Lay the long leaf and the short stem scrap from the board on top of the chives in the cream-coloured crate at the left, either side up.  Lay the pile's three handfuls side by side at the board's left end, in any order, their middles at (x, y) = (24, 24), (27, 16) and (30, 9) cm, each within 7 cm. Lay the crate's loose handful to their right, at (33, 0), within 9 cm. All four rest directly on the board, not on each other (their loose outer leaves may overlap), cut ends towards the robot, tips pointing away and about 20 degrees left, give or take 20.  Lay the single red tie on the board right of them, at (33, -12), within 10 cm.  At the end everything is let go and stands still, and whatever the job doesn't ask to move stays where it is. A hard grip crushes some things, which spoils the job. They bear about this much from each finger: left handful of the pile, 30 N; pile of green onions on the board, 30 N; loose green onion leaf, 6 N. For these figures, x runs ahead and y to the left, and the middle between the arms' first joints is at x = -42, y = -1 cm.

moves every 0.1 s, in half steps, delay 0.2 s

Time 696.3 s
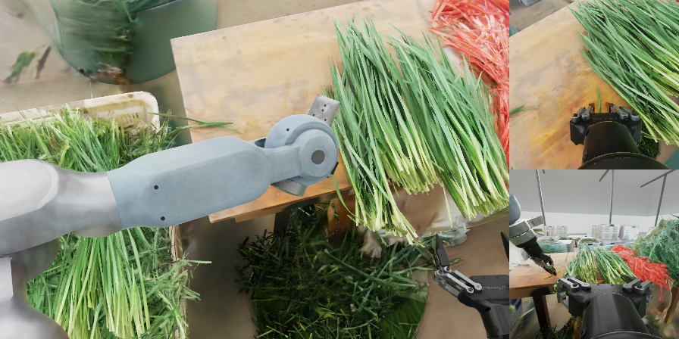C565 R586676312496523597600500505104e588659147 L530705354519590539590500456029e435618290

L498506498
L498506498
L498506498
L496506498
L496506498
L498506498
L498506498500500500471
L498506498500500500471
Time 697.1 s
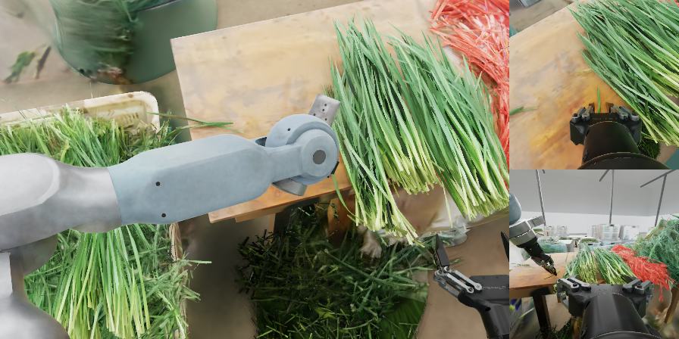C565 R586676312496523597600500505104e588659147 L531705354519590539590500456029e435615291

L496506498500500500481e500482504
L496504500500500500495e500482506
L496504500500500500495
L496504498500500500495
L496504498
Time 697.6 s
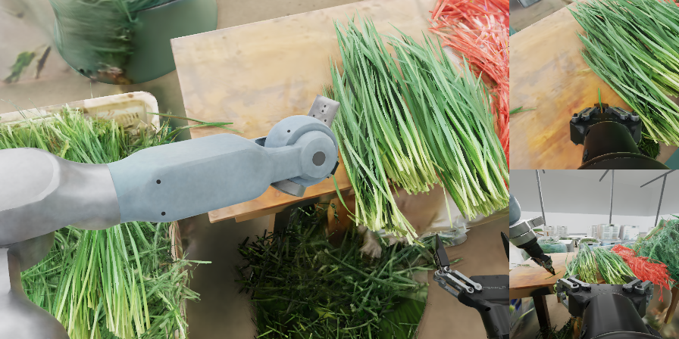C565 R586676312496523597600500505104e588659147 L531705354520590539589499455006e435613291

L496504498
L496504498
L496504500
L494490498
L490476497
L474442494
L466412494e457430491
L431428489506500496495e428430471
L399460479508502499495
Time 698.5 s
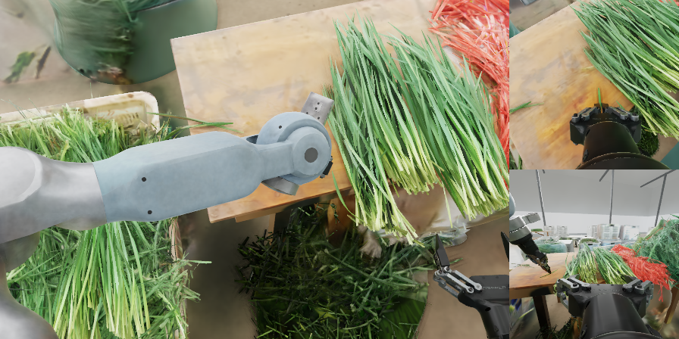C565 R586676312496523597600500505104e588659147 L526700352519591537590499456006e430610289

L376496463
L387496460
L384498464
L384498464502500498495
L382498465e425470402
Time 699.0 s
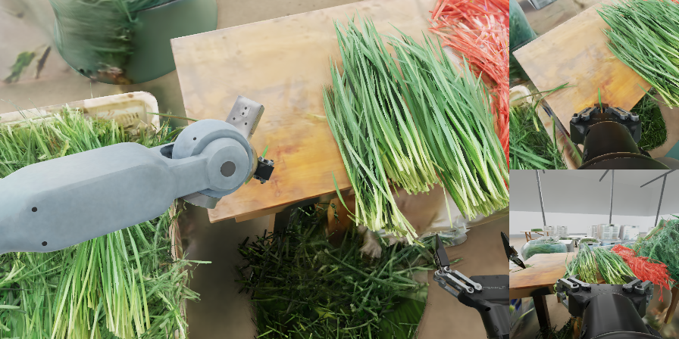C565 R586676312496523597600500505104e588659147 L499694346520590540590500456006e408600274

L384500464502500498495e433472397
L380498467
L380500465502500498495
L380500469
L380500469
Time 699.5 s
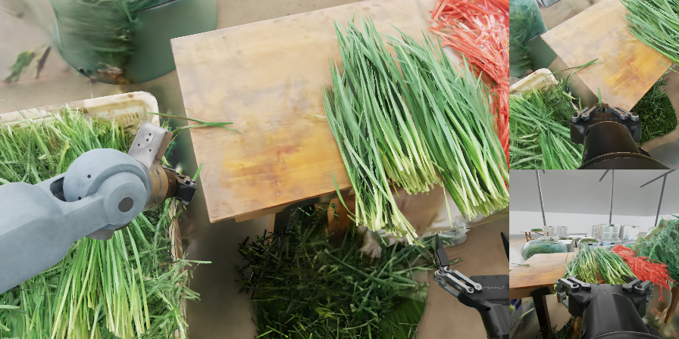C565 R586676312496523597600500505104e588659147 L468695337520589541590500455006e391595249

L378500471504498498495
L376500473
L374502471
L376502473
L372510473504498500495
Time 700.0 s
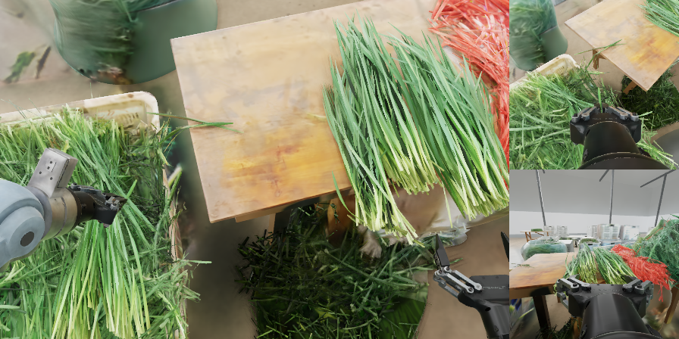C565 R586676312496523597600500505104e588659147 L438696328522588543589500455006e384593223

L374518473
L378538469
L382552473502498498495e500480498
L394574474e500484524
L398590475
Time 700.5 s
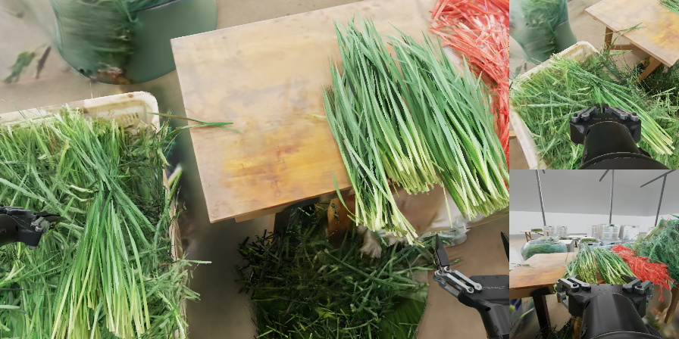C565 R586676312496523597600500505104e588659147 L408702321523586545589500455006e384591210

L419594480
L421594478500498502495
L445580486
L463570489
L486546501
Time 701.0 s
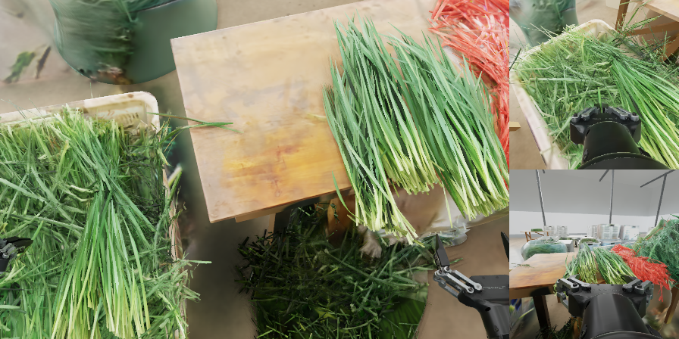C565 R586676312496523597600500505104e588659147 L388723315523586546590500456006e384592220

L496532502
L500512504
L504504504
L502498506
L502498506
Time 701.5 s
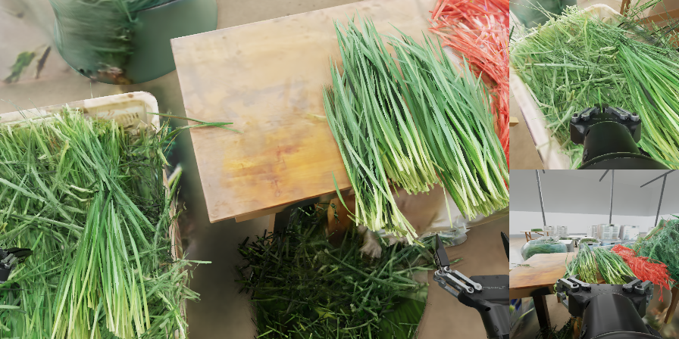C565 R586676312496523597600500505104e588659147 L384733314522587545590500456006e385595228

L503496508
L505496508
L506496506
L504498506
L504498504
L502498504
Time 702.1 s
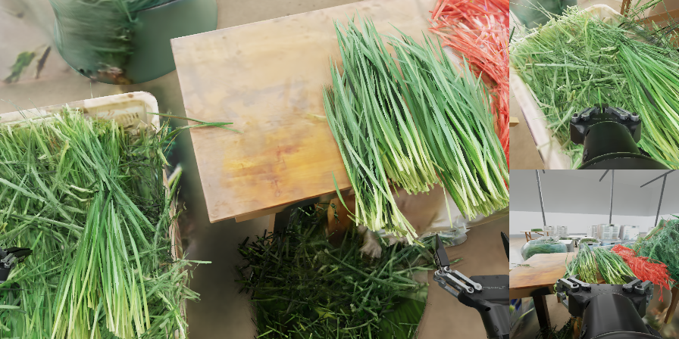C565 R586676312496523597600500505104e588659147 L384733314522586545590500456006e385595228

hold
hold
hold
hold
L500500500502500500523
L500500500502500500523
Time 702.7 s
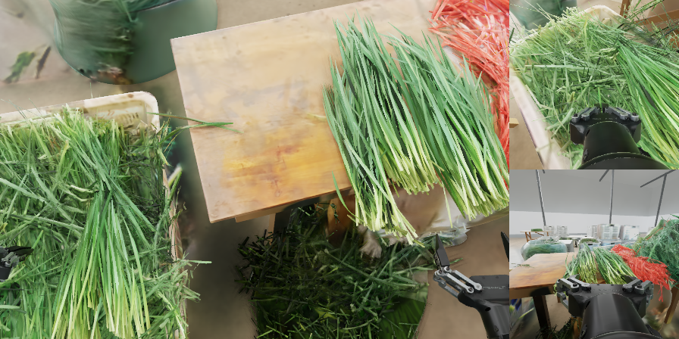C565 R586676312496523597600500505104e588659147 L384733315522586546590500456006e385595228

L500502498500500500519
L500502496498500500506
L500502496
hold
hold
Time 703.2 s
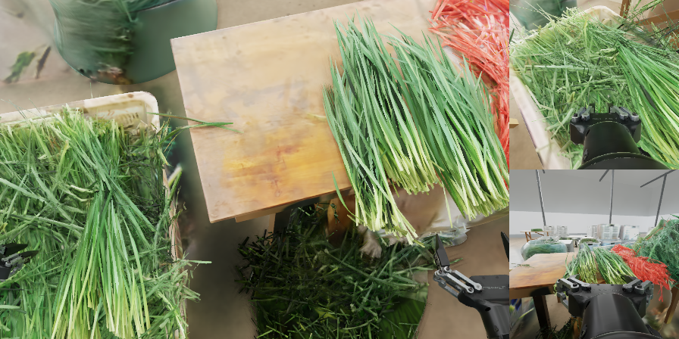C565 R586676312496523597600500505104e588659147 L385733315522586546590500456027e385595228

hold
L504488504500502500500
L510474507500504500500
L525440520502510500500
L538414527500514502500
L547390540502516500500
L555380544502520500500
